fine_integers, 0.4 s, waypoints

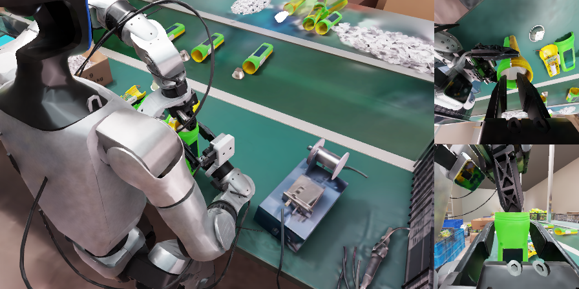R 195 -57 144, 18 89 43, 98 -20 -1, 51. L 198 -63 160, 17 -9 -98, 41 91 -1, 14. Camera -180 -361 629, 57 35 -74, 52 -85 0
19536,-5653,14424,-9929,-8019,-15512,5124,19805,-6322,16037,6200,28851,-778,1396

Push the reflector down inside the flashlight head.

19549,-5698,14421,-9941,-8004,-15522,1088,19765,-6177,16350,6242,28883,-684,1307
